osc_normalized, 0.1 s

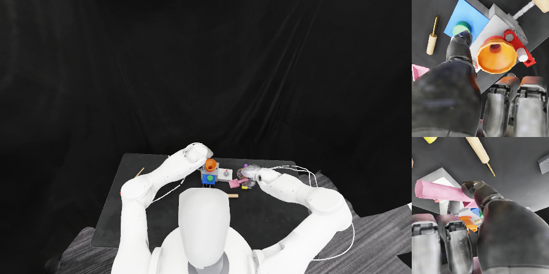R 481 -207 130, 2 30 -95, -97 -21 -9, 13, tips -30 -83 197, -30 -104 196, -19 -75 100, -1 -79 94, 18 -86 82. L 570 6 174, 1 15 -99, 96 -27 -3, 82, tips -55 50 200, -57 146 199, -27 76 99, -7 78 93, 13 87 85. Camera -89 -5 1209, 64 0 -77, 1 -100 0

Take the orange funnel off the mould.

[-0.092, -0.079, -0.115, 0.077, 0.018, -0.011, 0.99, 0.000, 0.000, 0.000, 0.000, 0.000, 0.000, 0.000, 0.000, 0.000, 0.000, 0.000, 0.000, 0.000, 0.000, 0.000, 0.020, -0.026, -0.011, 0.084, -0.040, -0.059, -0.90, -0.003, -0.008, -0.001, -0.005, 0.010, -0.002, 0.000, 0.000, 0.000, 0.000, 0.000, 0.000, 0.000, 0.000, 0.000]
